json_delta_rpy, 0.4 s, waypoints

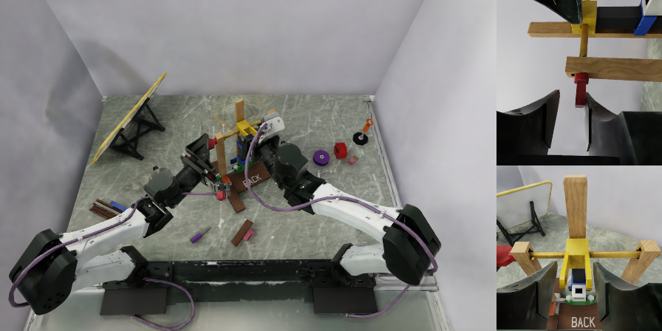R 332 -26 283, 88 48 2, 48 -88 -1, 47. L 305 92 276, 77 -64 7, 9 -1 -100, 32. Camera -180 -11 963, 51 -2 -86, -1 -100 1

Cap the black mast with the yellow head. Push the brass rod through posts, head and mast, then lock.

{"right": {"position": {"x": 0.0, "y": 0.0, "z": 0.1}, "rotation": {"roll": 0.1, "pitch": -0.1, "yaw": 0.0}, "grip": 0.55}, "left": {"position": {"x": 0.3, "y": -1.0, "z": -14.1}, "rotation": {"roll": 1.4, "pitch": 2.5, "yaw": 0.0}}}
